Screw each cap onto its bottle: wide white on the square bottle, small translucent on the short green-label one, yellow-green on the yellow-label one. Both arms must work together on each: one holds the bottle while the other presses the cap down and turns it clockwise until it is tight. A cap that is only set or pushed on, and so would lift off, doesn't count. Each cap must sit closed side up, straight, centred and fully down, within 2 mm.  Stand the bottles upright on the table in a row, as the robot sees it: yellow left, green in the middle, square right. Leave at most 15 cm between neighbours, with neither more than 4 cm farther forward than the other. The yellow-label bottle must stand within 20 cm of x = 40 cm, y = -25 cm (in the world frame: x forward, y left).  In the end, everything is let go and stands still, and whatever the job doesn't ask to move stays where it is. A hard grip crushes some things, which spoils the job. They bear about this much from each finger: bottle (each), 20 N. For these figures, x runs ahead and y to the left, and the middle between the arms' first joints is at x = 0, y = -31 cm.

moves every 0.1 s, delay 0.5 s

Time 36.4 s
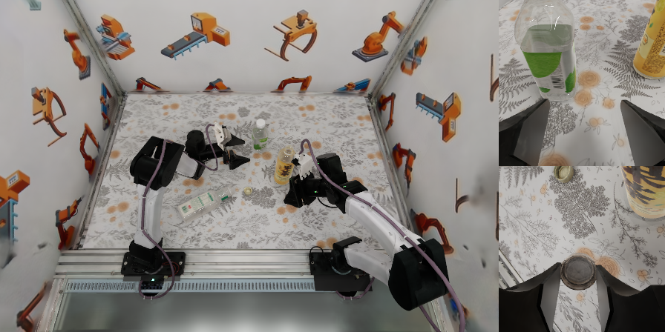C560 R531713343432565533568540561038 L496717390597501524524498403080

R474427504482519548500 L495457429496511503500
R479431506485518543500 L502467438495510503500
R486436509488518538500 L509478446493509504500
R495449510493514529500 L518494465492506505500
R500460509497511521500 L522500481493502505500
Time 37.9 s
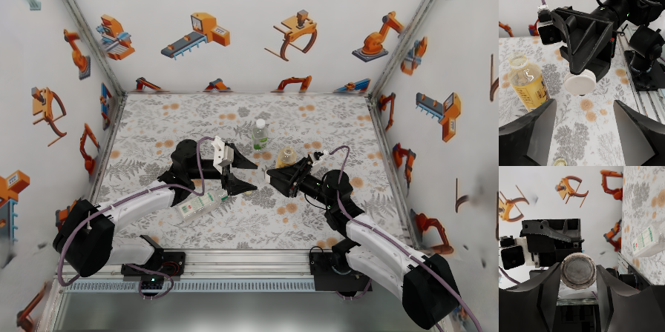C560 R514680346419506558504600495038 L504676341600500498498499400064

L500498501
hold
hold
L502500500
L504500500
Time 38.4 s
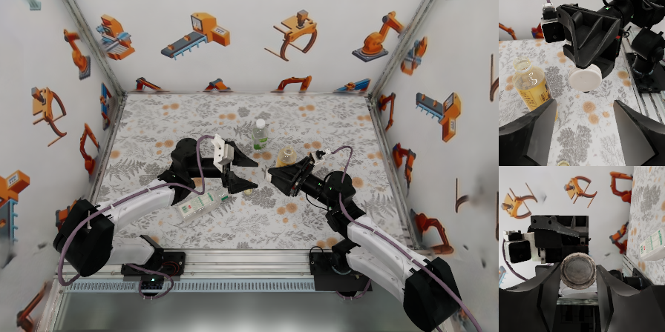C560 R514676346419500559500600500038 L504675342600499499499501400064

L511500500
L516500499
L519501499
L520500500
L516499502500498500495
L511498502501498499495
L505497502501498499492
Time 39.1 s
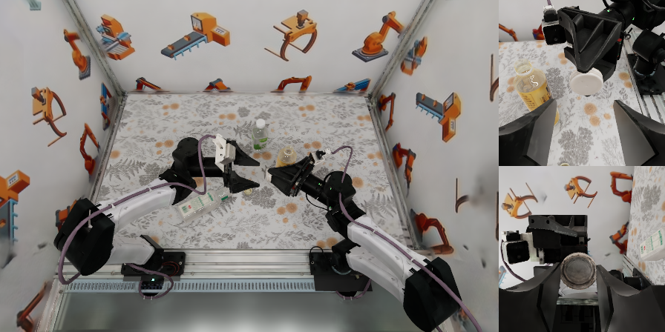C560 R514676346419500559500600500038 L506674342600499499499501400064

L503498502501499499494
L502498501
L502498501
L502498500501500499495
L502498500501500499495
